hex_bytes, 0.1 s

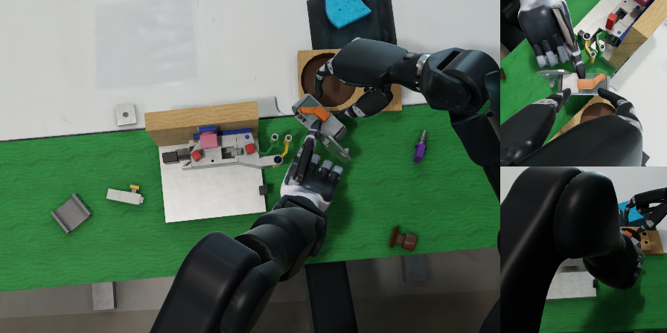R 123 1045 230, -35 86 -37, -74 0 67, 33, tips 6 93 173, 8 145 187, -6 94 121, -25 98 124, -43 98 120. L 103 1106 203, 24 1 97, -3 100 0, 53, tips 4 106 165, 5 181 167, 14 113 108, 34 116 106, 51 119 104. Camera 1218, 0 99 13, 100 0 0

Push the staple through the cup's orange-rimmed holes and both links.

80680282A800800800A43800800800800800800800800800800800800800800800800800800800800800EEA800800800800800800800800800800800800800800800
